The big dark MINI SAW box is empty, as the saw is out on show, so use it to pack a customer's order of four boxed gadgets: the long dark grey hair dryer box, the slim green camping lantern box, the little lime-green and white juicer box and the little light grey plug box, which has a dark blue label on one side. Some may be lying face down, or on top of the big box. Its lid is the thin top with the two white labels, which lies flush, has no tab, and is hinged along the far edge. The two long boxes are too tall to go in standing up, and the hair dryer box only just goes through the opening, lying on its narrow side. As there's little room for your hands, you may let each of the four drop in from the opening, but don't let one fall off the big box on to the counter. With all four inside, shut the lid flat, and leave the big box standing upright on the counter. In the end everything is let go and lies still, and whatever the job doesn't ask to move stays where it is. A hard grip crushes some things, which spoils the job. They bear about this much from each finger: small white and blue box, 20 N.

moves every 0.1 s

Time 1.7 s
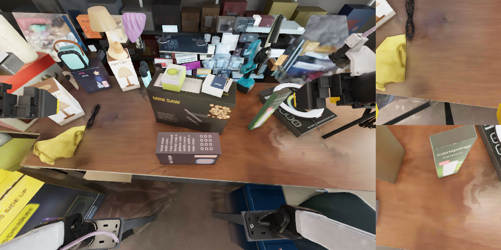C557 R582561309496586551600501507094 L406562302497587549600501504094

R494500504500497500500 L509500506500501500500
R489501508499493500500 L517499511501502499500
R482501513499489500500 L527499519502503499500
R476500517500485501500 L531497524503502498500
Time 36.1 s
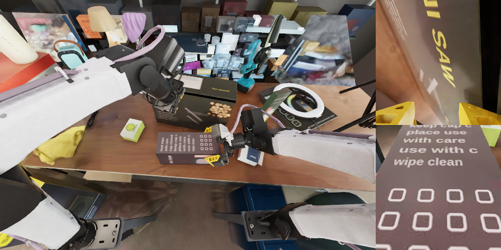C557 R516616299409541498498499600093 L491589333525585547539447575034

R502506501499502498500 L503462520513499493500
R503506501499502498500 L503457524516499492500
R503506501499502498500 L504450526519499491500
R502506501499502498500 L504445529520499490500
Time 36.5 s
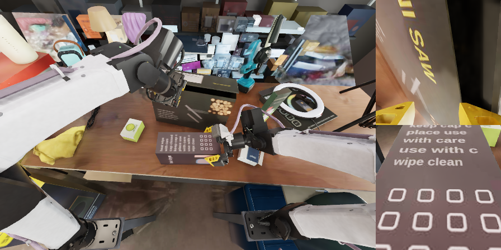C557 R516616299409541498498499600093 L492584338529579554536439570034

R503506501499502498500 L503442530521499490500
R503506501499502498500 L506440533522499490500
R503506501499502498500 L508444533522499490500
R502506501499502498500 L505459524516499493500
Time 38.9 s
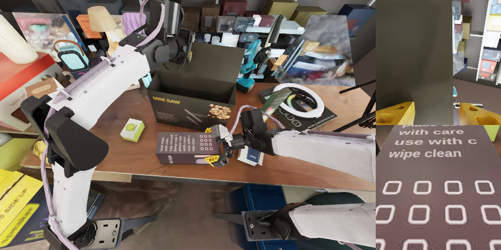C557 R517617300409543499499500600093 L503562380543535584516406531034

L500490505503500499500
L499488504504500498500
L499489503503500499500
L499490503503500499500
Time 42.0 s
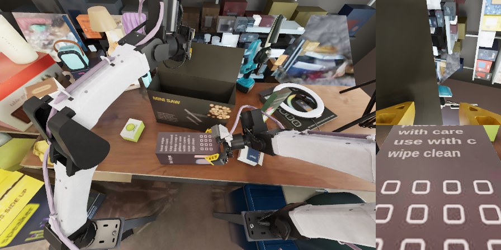C557 R517617300409542500500500600082 L502559381543531585514405528034

hold
hold
hold
L497495492500501500540
L493490484500501500540
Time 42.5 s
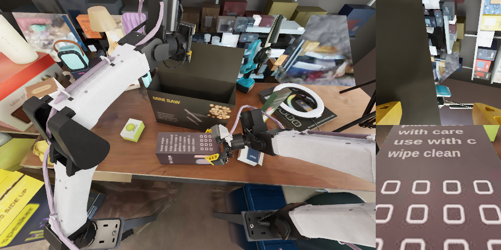C557 R517617300409542500500500600082 L502560381543531585515405528064

L486486475499501502538
L480474467501501502521
L471469463504503507510
L464474462505505511500
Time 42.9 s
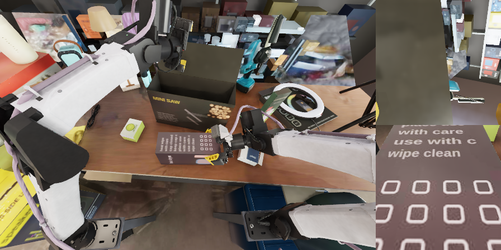C557 R517617300409542500500500600082 L497559373543536583520407530093

L470483472504505511500
L471495474504507514500
L471507472503508517500
L474508473502508516500
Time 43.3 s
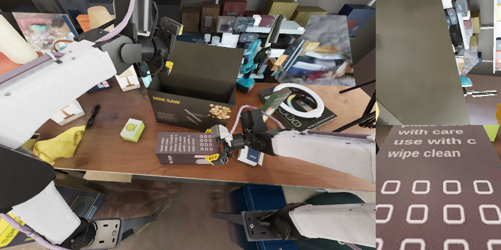C557 R517617300409542499499500600082 L488558368543539582533409526093

L471503472504508517500
L469503469505509518500
L473503471504508516500
L472507472504509517500
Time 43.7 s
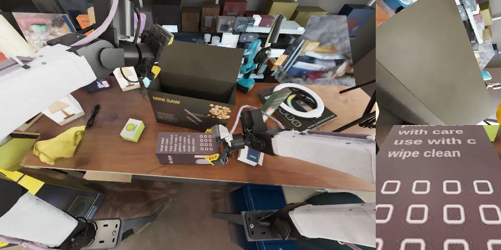C557 R517617300409542499499500600082 L478561361542544580551416520093

L471512470504510519500
L473513472503509517500
R500491499 L473514472503509517500
R500483498 L474517470504510517500
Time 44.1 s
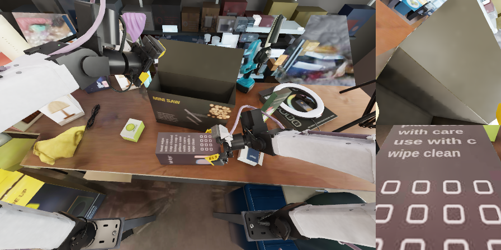C557 R517617299410543499499501600082 L469566355540549577566426513093

R499479499 L475518470503509516500
R499466501502503500490 L476520471503509516500
R498454504504505501490 L477522471504509517500
R496444505505506502490 L477525471504510517500
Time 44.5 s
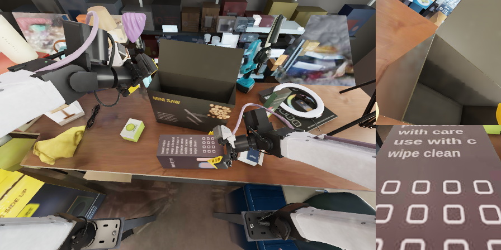C557 R519613295412548500503506600082 L462574347538555575578437506093

R493435510506506505490 L477527473504510516500
R491427512507504507490 L477528474504509516500
R490422512507503509490 L478530473503509516500
R490434509507501509490 L485521478503507512500
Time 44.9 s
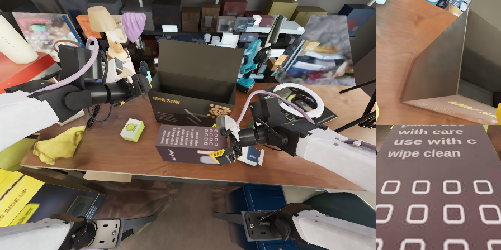C557 R519601297414550506510507599082 L454584341535559573587450498093

R490434509507501509490 L485522480503507512500
R491431509506501509490 L484527480503508513500
R491423511507502509490 L480535478502508516500
R491430509509500510490 L485527482501506512500
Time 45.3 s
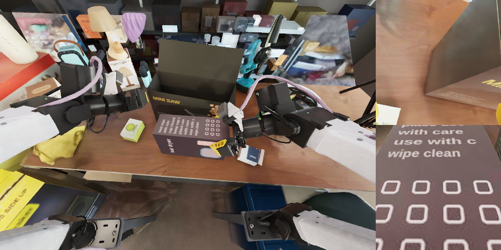C557 R519593300414551508514509599082 L450592337533561572591460492093

R491430509509500510490 L485527483501506513500
R493430509507500509490 L483528483503506514500
R493424512507501509490 L479536480502506516500
R492434511508500509490 L483528483501504513500
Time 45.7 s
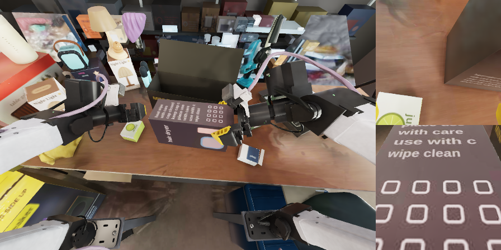C557 R518577303414549512517507598082 L445603333530565570595473484093

R493439513507500509490 L483527485501504513500
R495441515504501508490 L483526486502504513500
R495434519505502508490 L479534483501504515500
R496441514507501509490 L484527485500503512500
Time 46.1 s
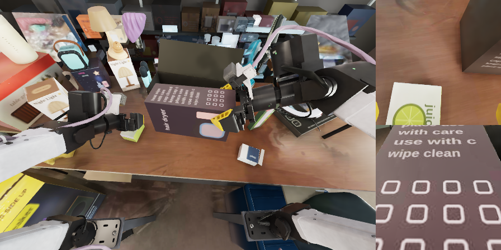C557 R517569307414549513519509598082 L442609331527566570596483479093

R497443518508501509490 L485525486499502511500
R498445523506501508490 L485526487500502511500
R498447524507500508490 L486527486499502510500
R499452529509500509490 L488526486497501509500
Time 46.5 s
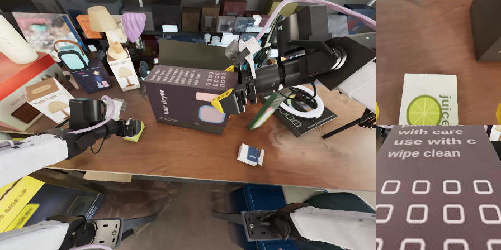C557 R517560316414548517523508597082 L438615329523567571597494475093

R500456532509499509490 L490521488497500507500
R500458536509498509490 L491518489497500506500
R500463537509497510490 L492516489497499504500
R500464533510496510490 L494514490497499503500
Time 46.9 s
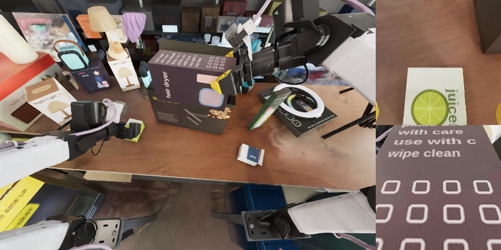C557 R518558331414547520526508596082 L437617329521568570596497473093

R499465525510495510490 L495512491498498502500
R499465519511495510490 L495512491498498502500
R498465514511495510490 L495512490497498502500
R498465510511494510490 L495512490497498502500
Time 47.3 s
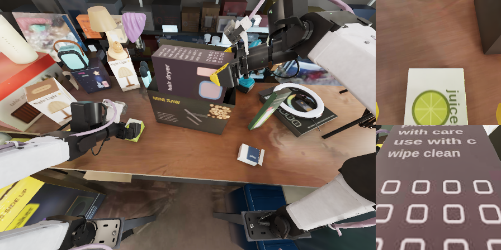C557 R518560338413546520527508596082 L437617329521568571596498473093

R498465509511494510490 L495512490497498502500
R498465507511494510490 L495512490497498501500
R498465505510495509490 L496512490497498501500
R497464504510495509490 L495512490497498501500
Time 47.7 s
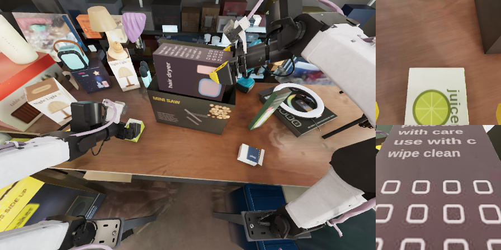C557 R519561343413544520526508596082 L437617329521568571596498473093

R498464503511495509490 L495512490497498502500
R498466503510495509490 L495512490497498502500
R498466503510495509490 L496512490497498502500
R498465502510495509490 L496512490497498501500
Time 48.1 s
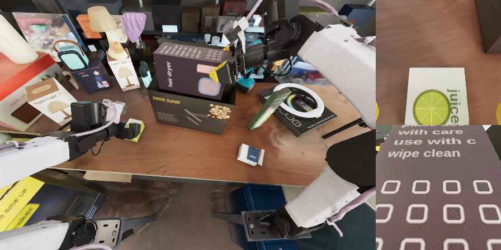C557 R519562345412544520525508596082 L437617329521568571596498473093

R498464499510495509490 L496512490497498501500
R498462497510495509490 L496512490497498501500
R498461496510495509490 L496511490497498501500
R498462496510495509490 L496511490497498501500
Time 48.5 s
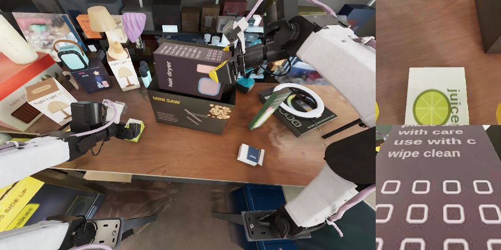C557 R519562345412543519525508596082 L437617329521568571596498473093

R498462497510495508490 L496511490497498501500
R498462497510495508490 L496511490497498501500
R498463496510495508490 L496511490497498501500
R498464495509496508490 L496507493498498501500
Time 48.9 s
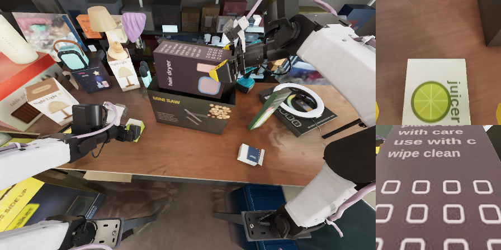C557 R519561346412543520525507597082 L436620327520570569596498473093

R498465495509496508490 L497503497
R498465495509496508490 L498500499
R498465495509496508490
R498466494508496508490
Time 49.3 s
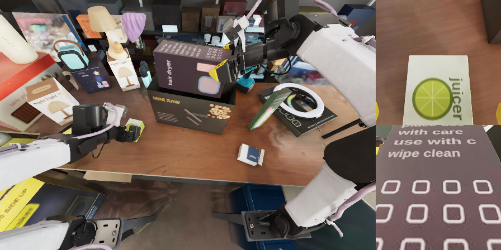C557 R519561346412543520525506597082 L436620327519570569597499474093

R498466494508496508490
R498466494508496508490
R498466494508496508490
R498466494508496508490
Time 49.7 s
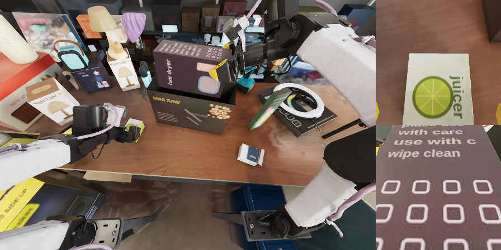C557 R518561346412542520525505597082 L436621326519570569597499474093

R498467493508496508490 L500498500
R498467493507496508490 L500498500
R498467493507496508490 L500498500
R499468492507496508490 L500498500
